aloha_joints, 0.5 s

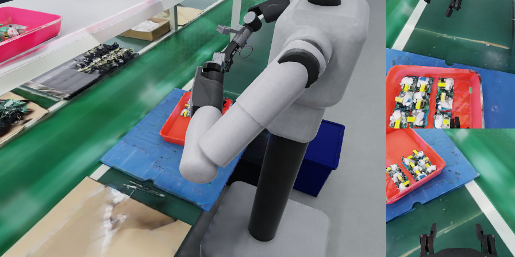R joints 34 87 -63 -96 51 4 42, 393 -309 97, 35 60 -72, 86 -50 1, 69. L joints -34 34 67 -119 -39 65 -6, 293 -57 64, 15 -52 -84, -96 -28 -1, 0. Camera -49 784 715, 36 -68 -64, -89 -46 0
[-0.587, 0.587, 1.178, -2.079, -0.685, 1.137, -0.109, 0.00, 0.595, 1.520, -1.095, -1.677, 0.883, 0.068, 0.733, 0.98]

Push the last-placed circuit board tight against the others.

[-0.584, 0.589, 1.195, -2.093, -0.732, 1.136, -0.043, 0.00, 0.595, 1.520, -1.095, -1.677, 0.883, 0.068, 0.733, 1.00]
